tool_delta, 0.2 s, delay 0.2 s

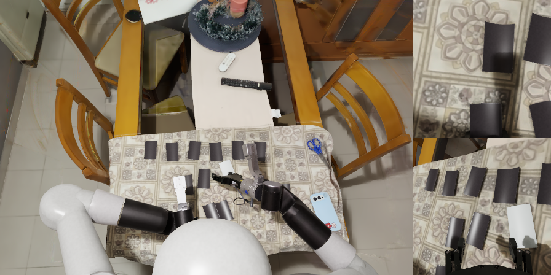R 60 1156 328, -54 70 47, 84 50 21, 68. L -77 1222 166, -4 98 17, 98 1 18, 49. Camera 1243, 0 92 38, 100 0 0

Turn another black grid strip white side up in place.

R481485490515503514501 L500500496496499500494
